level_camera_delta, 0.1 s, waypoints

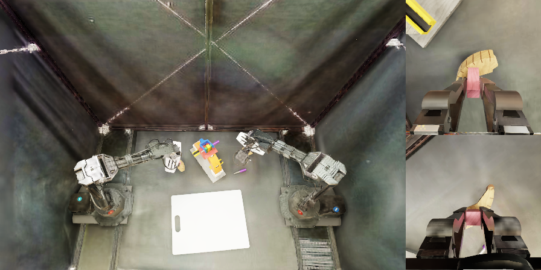R 242 1158 488, 4 99 12, 82 4 -58, 16. L -133 1168 415, -1 99 10, -20 10 -98, 16. Camera 1247, 0 90 44, 100 0 0

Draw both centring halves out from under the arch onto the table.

R508528500519491482484 L501506504498513535484
